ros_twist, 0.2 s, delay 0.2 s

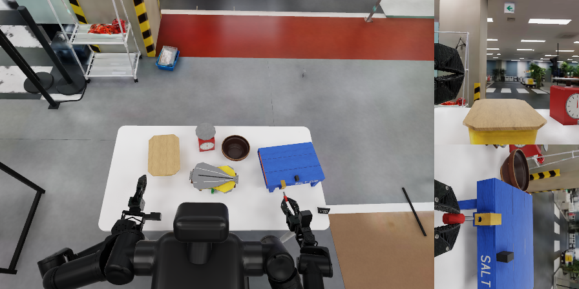R 312 -406 115, 89 14 -43, 15 -99 0, 15. L 411 305 163, 99 -10 0, 0 -1 -100, 0. Camera -88 -32 1374, 49 -2 -87, 0 -100 2

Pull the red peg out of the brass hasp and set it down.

right_twist: {linear: {x: -0.010, y: -0.001, z: -0.144}, angular: {x: -0.06, y: 0.47, z: -0.04}}
right_gripper: {position: 0.000}
left_twist: {linear: {x: 0.000, y: 0.000, z: 0.000}, angular: {x: 0.00, y: 0.00, z: 0.00}}
left_gripper: {position: 0.000}
